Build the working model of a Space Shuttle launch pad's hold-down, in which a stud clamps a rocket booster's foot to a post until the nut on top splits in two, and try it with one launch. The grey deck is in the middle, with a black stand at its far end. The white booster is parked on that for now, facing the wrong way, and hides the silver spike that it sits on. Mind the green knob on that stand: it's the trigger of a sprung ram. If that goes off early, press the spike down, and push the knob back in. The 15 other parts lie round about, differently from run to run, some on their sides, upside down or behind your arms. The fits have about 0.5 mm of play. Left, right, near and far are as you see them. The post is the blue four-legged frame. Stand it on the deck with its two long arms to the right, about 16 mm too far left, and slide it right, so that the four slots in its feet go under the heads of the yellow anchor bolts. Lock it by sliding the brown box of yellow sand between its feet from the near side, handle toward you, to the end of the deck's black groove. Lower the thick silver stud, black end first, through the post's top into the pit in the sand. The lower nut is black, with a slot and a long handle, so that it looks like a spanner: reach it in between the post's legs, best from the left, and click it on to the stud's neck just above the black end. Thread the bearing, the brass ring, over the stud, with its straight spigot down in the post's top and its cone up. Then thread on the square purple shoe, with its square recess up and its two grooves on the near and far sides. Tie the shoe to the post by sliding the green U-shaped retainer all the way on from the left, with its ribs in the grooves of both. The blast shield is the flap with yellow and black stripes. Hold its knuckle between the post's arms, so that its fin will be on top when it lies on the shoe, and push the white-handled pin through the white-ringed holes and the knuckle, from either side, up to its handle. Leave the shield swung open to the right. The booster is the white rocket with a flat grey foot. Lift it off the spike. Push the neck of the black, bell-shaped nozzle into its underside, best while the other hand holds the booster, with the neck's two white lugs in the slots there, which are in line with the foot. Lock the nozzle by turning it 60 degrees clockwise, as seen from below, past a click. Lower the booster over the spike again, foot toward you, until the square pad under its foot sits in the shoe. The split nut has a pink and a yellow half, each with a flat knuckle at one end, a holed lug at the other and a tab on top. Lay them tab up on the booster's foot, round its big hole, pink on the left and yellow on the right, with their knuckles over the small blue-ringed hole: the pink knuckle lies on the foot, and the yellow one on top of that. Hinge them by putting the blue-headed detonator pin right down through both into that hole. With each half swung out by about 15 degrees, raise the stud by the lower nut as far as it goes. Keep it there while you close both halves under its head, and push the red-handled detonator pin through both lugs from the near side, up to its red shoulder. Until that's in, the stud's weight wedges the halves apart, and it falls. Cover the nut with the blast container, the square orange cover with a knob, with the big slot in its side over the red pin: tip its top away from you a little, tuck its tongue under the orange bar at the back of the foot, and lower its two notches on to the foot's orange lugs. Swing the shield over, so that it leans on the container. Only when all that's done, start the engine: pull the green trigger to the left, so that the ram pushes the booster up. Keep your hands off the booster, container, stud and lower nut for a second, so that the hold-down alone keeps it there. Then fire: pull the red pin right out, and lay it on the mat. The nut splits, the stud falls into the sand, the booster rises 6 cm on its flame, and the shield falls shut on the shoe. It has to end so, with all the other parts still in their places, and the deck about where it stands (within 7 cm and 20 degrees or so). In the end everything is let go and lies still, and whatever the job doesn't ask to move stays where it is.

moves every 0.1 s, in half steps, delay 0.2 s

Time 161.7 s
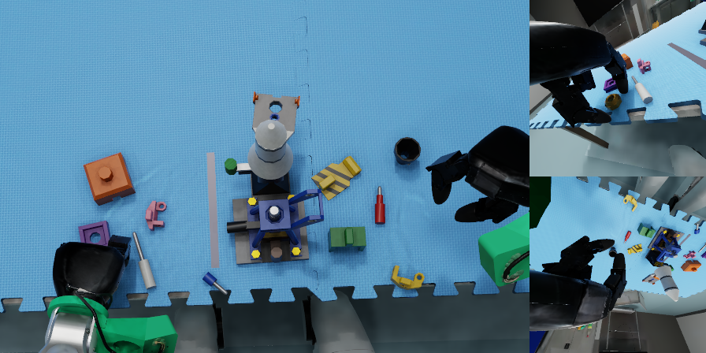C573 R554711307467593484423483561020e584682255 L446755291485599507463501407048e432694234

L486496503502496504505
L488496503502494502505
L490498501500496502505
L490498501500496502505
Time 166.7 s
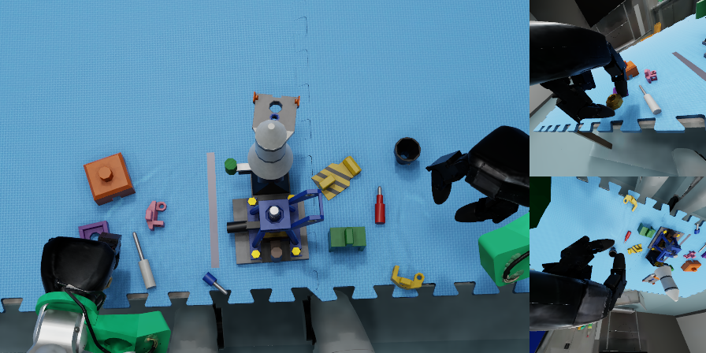C573 R554711307467593484423483561020e584682255 L444747291484599506464500407029e429689233

L553478490498508498490
L575472496496512496490
L580472504496514498490
L573474511498512498490
L571476515498512500490
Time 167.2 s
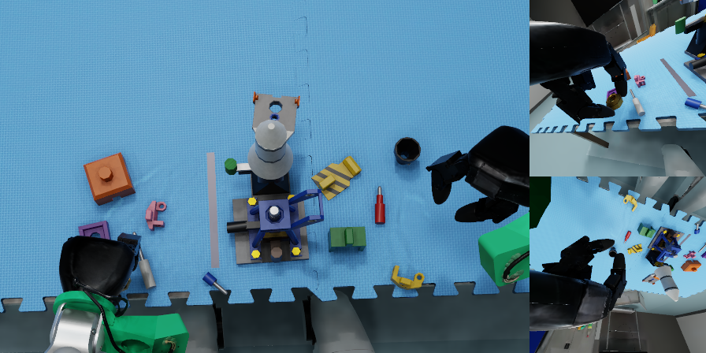C573 R554711307467593484423483561020e584682255 L453743290487599505461499408029e430689233

L573474517498514500490
L573474519500514500490
L571474519500514500490
L573472521500514502490
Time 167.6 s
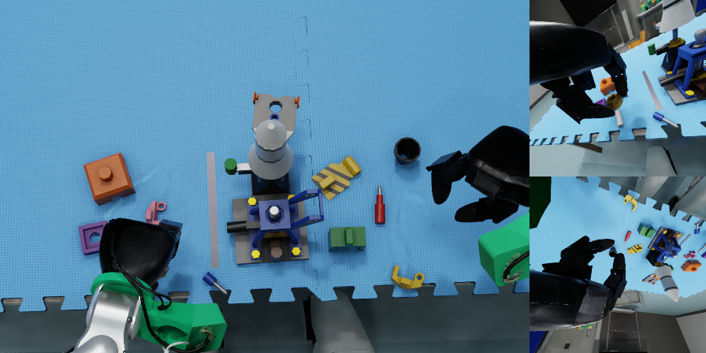C573 R554711307467593484423483561020e584682255 L466738294489599504455499411029e432693240

L568472523502514502490
L570470525502514502490
L566472527502514504490
L566472527502514504490
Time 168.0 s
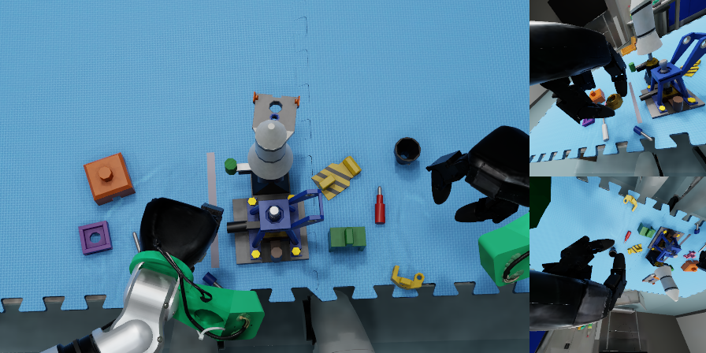C573 R554711307467593484423483561020e584682255 L478733298490599505448499415029e437696249

L562472529504512506490
L562472529504512504490
L554472528504510504490
L544480525504508504490
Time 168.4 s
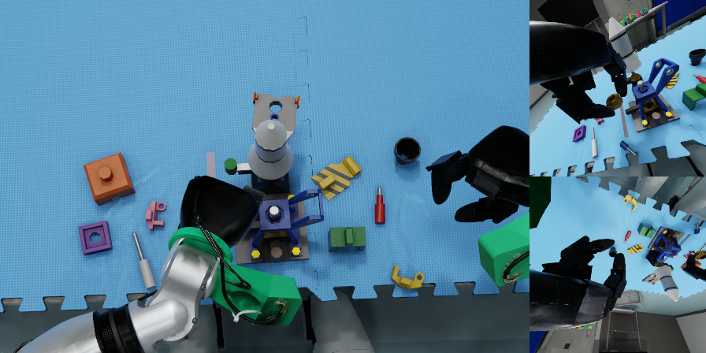C573 R554711307467593484423483561020e584682255 L490728303489599506441498419029e444696258

L536484525504506504490
L532486522504508504490
L527486518504508502490
L521490514504506502490e519502509
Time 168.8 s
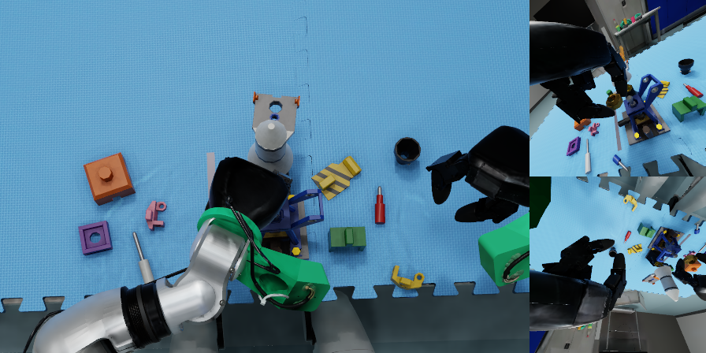C573 R554711307467593484423483561020e584682255 L497725307487599507438497422029e450695264

L519496511504504500490
L517498515506504500490
L513502515506504500490
L513504513506504500490
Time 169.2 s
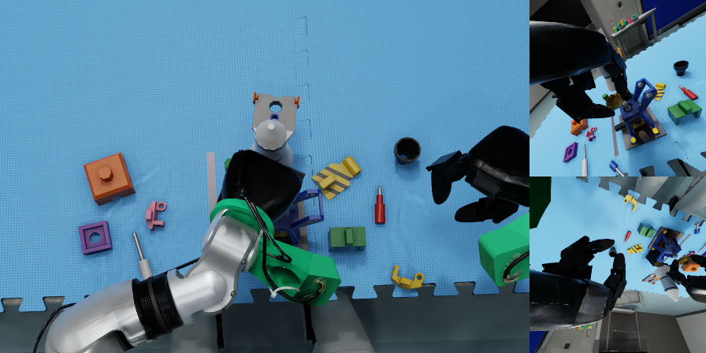C573 R554711307467593484423483561020e584682255 L500725309486599506436496423029e453696266

L513502511506504500490
L512498507
L510496505
L510494503
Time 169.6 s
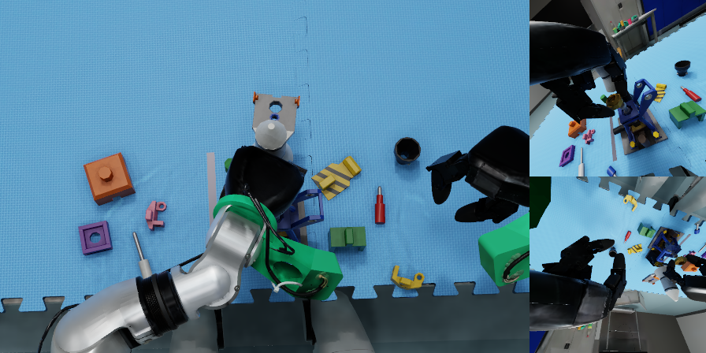C573 R554711307467593484423483561020e584682255 L501727311486599508436497423029e455696266

L510494503
L512494501
L512494501
L508494503
L506492504
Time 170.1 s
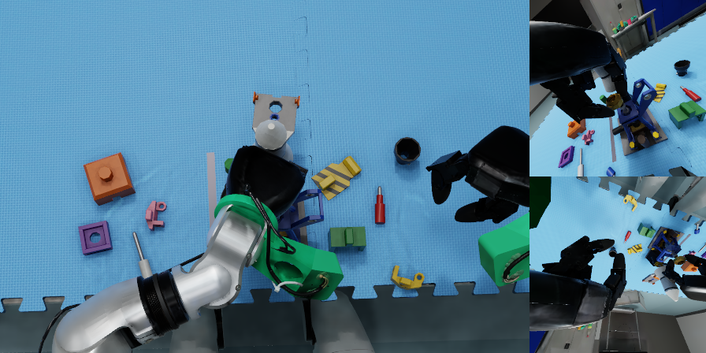C573 R554711307467593484423483561020e584682255 L501727311486599508436497424029e455696266

L506492504
L506492502
L506492502
L506492504
L506492504
L506492502
L506492502
L506492504
L508496503
L512500501506500500490
L510500503506500500490
L506498502
L504496504
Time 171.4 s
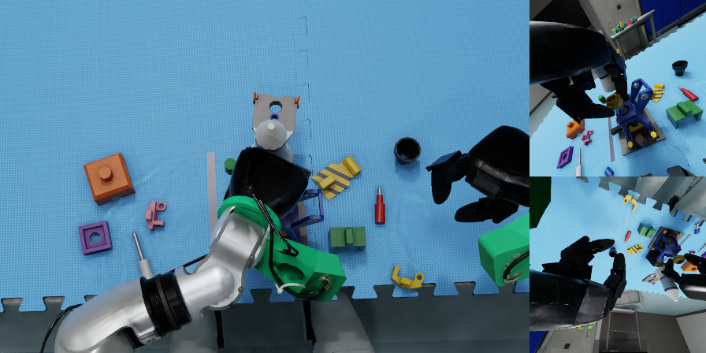C573 R554711307467593484423483561020e584682255 L502727310486599508435497424029e455697266

L504496502
L504496502
L506494502
L504494502
L504494502
L506494502
L506494502
L504494502
L504494502
L506494502
L506494502
L506494502
L506494502
L506494502
L504496502
L502496502
L502496502
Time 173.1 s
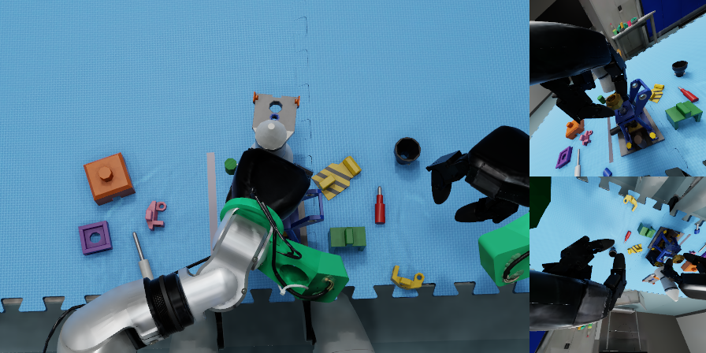C573 R554711307467593484423483561020e584682255 L503728311486599509436498423029e456697266

L502496502
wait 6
L500502500
L500504500
L500506500
L500508498
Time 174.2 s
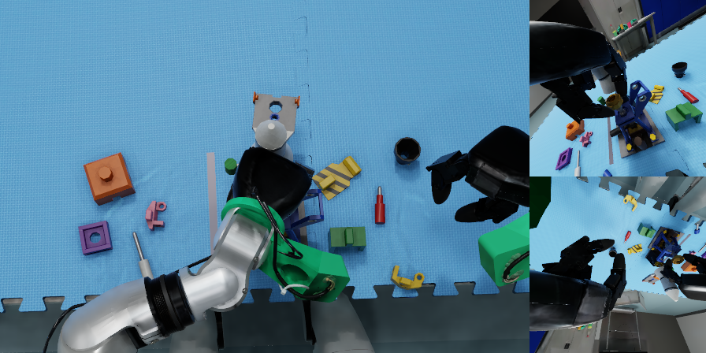C573 R554711307467593484423483561020e584682255 L503727311486598510435499424029e456697267

L500510498
L498510498
L498512498
L498512498
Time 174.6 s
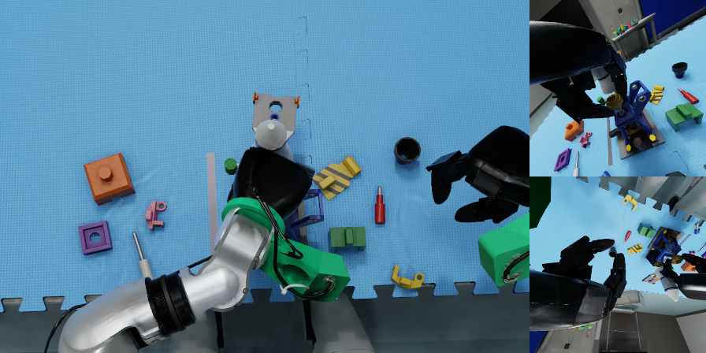C573 R554711307467593484423483561020e584682255 L503728311486598511435499424029e456697267

L498510498
L498508496
L498508496
L498508496
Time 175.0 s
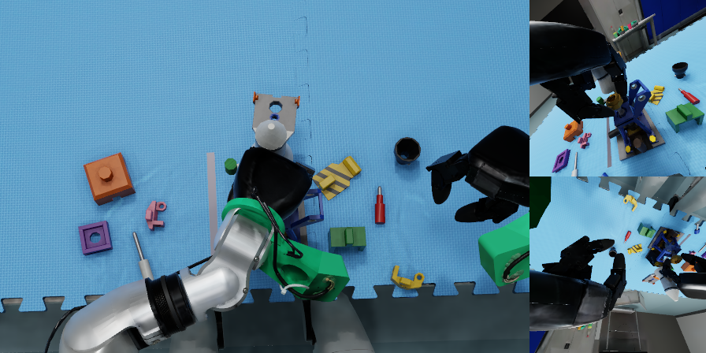C573 R554711307467593484423483561020e584682255 L503728312486598512435500424029e456698266

L498508496
L498508496
L498508496
L498506496
L498506496
L498506496
L498506496
L498506496
L498506496
L498506496
L498504496
L498504496
L498504498
L498504498
L498504498
L498504498
L498504498
L496504498
L496500498
L498496496500500500490
L498494496
L498490498
L500490500
L504486504
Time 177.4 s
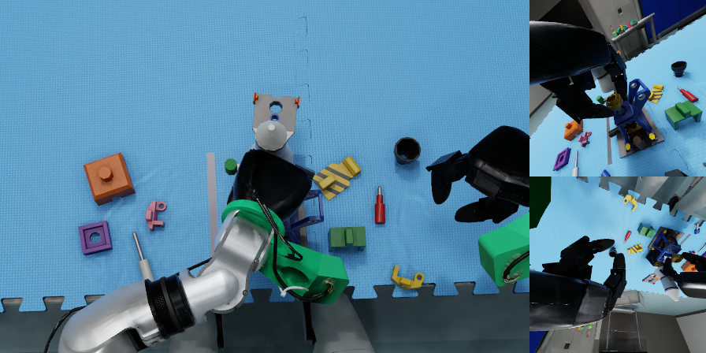C573 R554711307467593484423483561020e584682255 L503729310486598510435499424029e456698266

L504488506
L504488506
L504488506
L504488506
L504488506
L504488506
L504488506
L502492504
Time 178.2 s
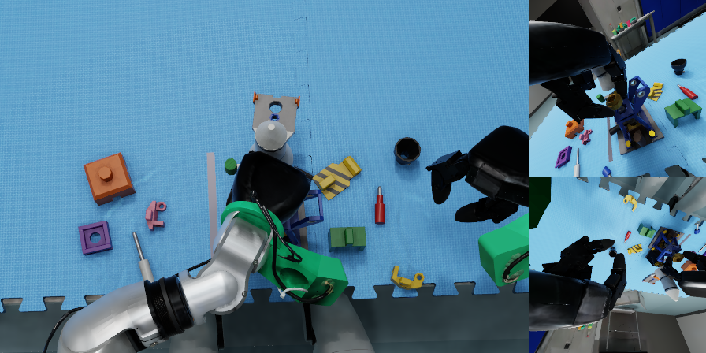C573 R554711307467593484423483561020e584682255 L503729310485598510435498424029e456698266

L502494502
hold
hold
hold
